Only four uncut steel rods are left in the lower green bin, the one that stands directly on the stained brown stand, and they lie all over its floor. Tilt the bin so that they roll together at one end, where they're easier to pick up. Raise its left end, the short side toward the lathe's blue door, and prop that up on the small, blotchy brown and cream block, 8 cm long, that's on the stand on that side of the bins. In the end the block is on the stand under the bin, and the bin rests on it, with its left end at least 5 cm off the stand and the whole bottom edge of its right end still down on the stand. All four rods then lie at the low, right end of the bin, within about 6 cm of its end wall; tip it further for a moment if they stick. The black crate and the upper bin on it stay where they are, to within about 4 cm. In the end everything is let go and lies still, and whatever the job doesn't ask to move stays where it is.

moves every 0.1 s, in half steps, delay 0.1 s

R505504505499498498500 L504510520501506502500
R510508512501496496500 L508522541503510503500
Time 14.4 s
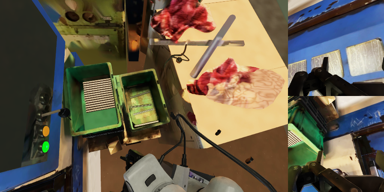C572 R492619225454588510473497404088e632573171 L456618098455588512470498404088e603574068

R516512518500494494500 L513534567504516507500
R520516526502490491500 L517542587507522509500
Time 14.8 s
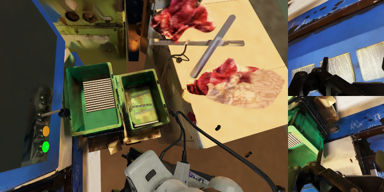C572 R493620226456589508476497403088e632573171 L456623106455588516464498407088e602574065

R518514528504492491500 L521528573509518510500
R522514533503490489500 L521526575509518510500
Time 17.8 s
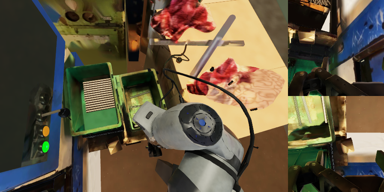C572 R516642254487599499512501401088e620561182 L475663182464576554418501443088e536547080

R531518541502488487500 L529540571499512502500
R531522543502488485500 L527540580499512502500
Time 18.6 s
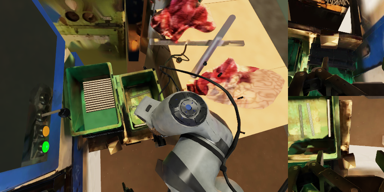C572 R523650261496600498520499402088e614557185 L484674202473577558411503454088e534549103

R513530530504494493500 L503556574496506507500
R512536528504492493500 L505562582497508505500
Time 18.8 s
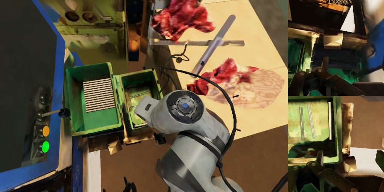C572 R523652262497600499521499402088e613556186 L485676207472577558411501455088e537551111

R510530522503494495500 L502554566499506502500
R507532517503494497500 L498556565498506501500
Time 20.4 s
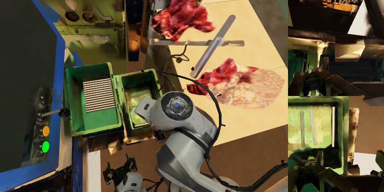C572 R525662265500600499523499403088e607554189 L485696227475579557408499460088e537567140

R502504506 L495500510
R500504506 L494498508
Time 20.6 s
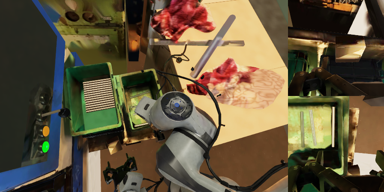C572 R525662265500600499523499403088e607554189 L485697227475579557408499461088e537568141

R501504504 L494498508
L494498508
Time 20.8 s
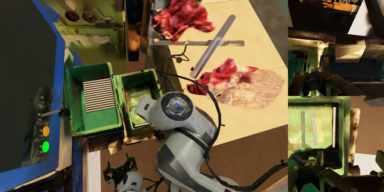C572 R525662266500600500524500403088e607554189 L485697227475579557408499461088e537568141

L494498508
L494498508
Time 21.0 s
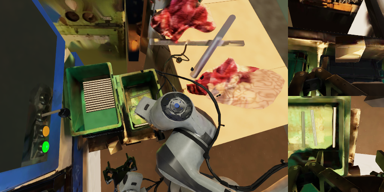C572 R525662266500600500524500403088e607554189 L485697227475579557408499461088e537568141

L496498507
L496498507
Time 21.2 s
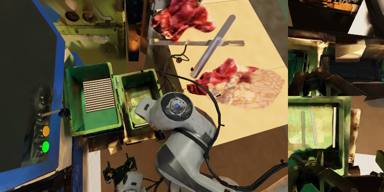C572 R525662266500600500525500403088e607554189 L485696228475578557408500461088e537568141

L495498505
L497498503
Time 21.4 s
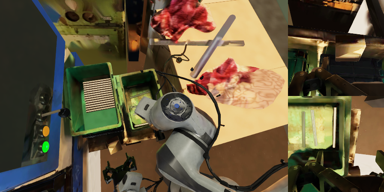C572 R525662266500600500525500403088e607554189 L485696228475578557408500461088e537568141

hold
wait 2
R498516501499500498463 L495514512
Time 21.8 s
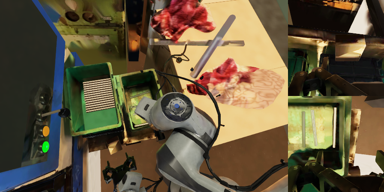C572 R525662266500600500525500403088e607554189 L485696228475578558408500461088e537568141

R498534499499500498463 L490528522
R497562497499500498465 L486542531
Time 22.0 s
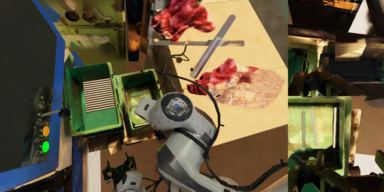C572 R525663266500600501525501403077e607553189 L485697229475578558408500461088e536569142

R497584497498500499482 L483552536
R499570496 L486542531
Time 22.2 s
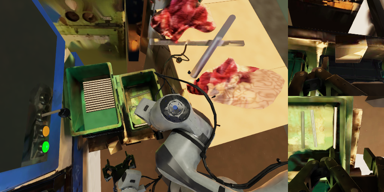C572 R525667266499600501525501403051e605553191 L484699230475578558408500461088e536571144

R499570498 L488538531
R498568501 L490534530
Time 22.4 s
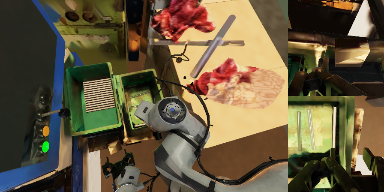C572 R525674265500600500525500403050e601551193 L483703232475578557408499462088e535574147

R496566499 L488532531e479532523
R498564499 L488532531e477532521
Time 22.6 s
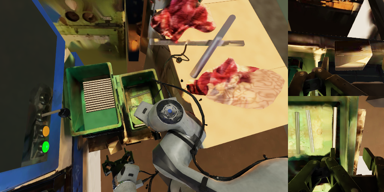C572 R525678265500600500525500403050e597550195 L482705234475578557408499462088e534577149

R498544499499502498460 L488534531
R498524499499502498460 L485534529
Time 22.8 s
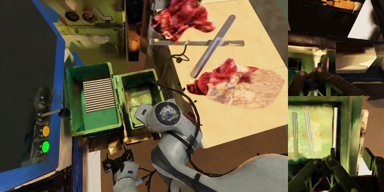C572 R525683265500600501525500403049e593549197 L482708236475578558408500461088e533579150

R495504497498502501460 L488522522
R495492495499502502468 L492512515
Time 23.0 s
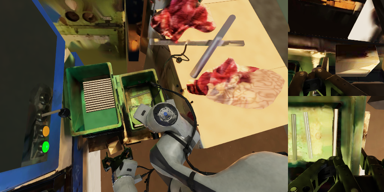C572 R526685266502600501526500403023e591549198 L481710238475578558408500461088e531581152

R493486496499504502484 L498502507500500500460
R493484498497504503487 L501494502500500500460
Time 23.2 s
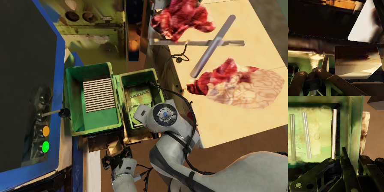C572 R526685266502600501526500403013e590549198 L480712239475578558408500461088e531583153

R492474500494504502487 L502492499500498500460
R491466505490504501487 L502492499500498500460
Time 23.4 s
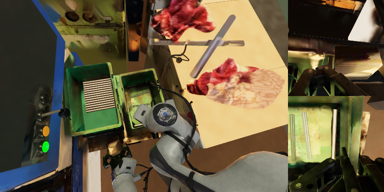C572 R526685266502600501526500403013e590549198 L480712239475578558408500461070e531583153

R489452512485504500490 L503484495500500500460e496482487
R488440516481504499490 L506474492500500500460e496472480
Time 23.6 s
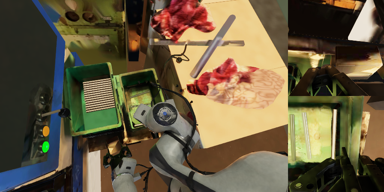C572 R526685266502600500526500403013e590549198 L480712239475577558408500461066e530583153

R486430523477504498490 L518460491498504501460
R484424525474504497490 L530446489498508501490
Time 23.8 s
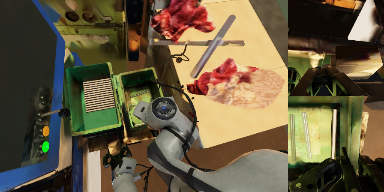C572 R525681267503600495526495403013e590549199 L480712239475577559408500461066e530583153

R482420532470504496490 L551442496498514499490
R479418535470504496490 L569442501498520499490
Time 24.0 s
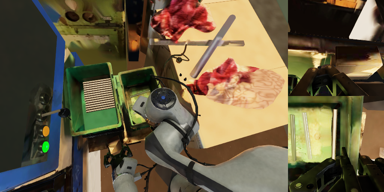C572 R525677270504599490526489404013e590549200 L482710240476577559407500463066e530582152

R476418540467504495490 L583452507498526499490
R473418543467504493490 L590462510496532499490
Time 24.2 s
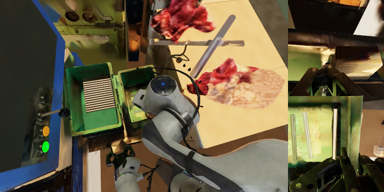C572 R525673272505599485525484405013e588549201 L486708241479577560406500466066e531580151

R472420548466504491490 L589468512496534499490
R471420552466502491490 L585472515496534501490
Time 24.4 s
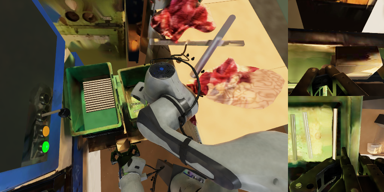C572 R524668275506597478525477406013e582548203 L493708243484577562404501474066e531579150

R470424554466502489490 L579472521496532501490
R468426557466502489490 L577470530499530502490e481478478
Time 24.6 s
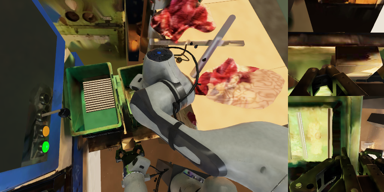C572 R524664278507595470524469408013e573548205 L499708245489577563402501481066e530579150

R467430559466502489490 L574472539499528502490
R469434559466500489490 L570472547499526502490
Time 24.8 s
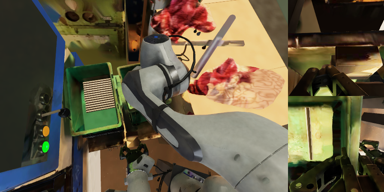C572 R522658283510592461523460411012e558551207 L507708248495577563401501490066e529579150

R471442558468500490490 L560474551499520502490
R475448557469500492490 L556476559499518504490
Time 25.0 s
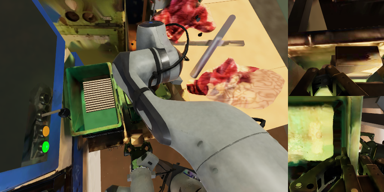C572 R521655286511589457522455413012e549553209 L511707251497577564400502493066e528579150

R475454551473502493490 L549482561497514505490
R477462542476502495490 L542488559497512505490
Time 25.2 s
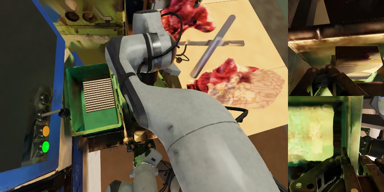C572 R520652290513586451522449417012e540558214 L515706255499577564400502496066e528580150

R480470533480502495490 L534494553499510502490
R482476526484502496490 L526498547499508502490
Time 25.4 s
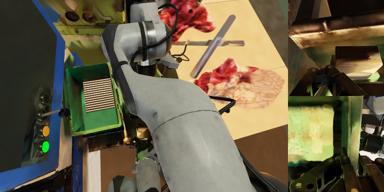C572 R519650294515584447521445419012e536563218 L518705259500577563400501498066e529580151

R483480520487502498490 L522498540499506502490
R484484515489502497490 L516498533499506502490
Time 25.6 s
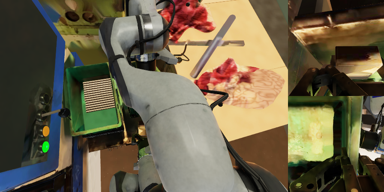C572 R518648295516582445520443421012e534565222 L520705262500577563400501499066e529581152

R485486513489502499490 L515496529
R486486510489502499490 L513494523
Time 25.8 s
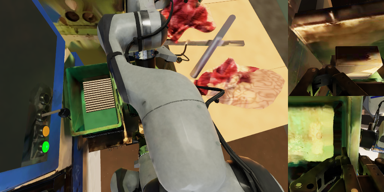C572 R518648297516581444520441422012e533567223 L521706264501577563400501500066e529583152

R487490506492504500490 L512494521
R488492501492504500490 L512492521
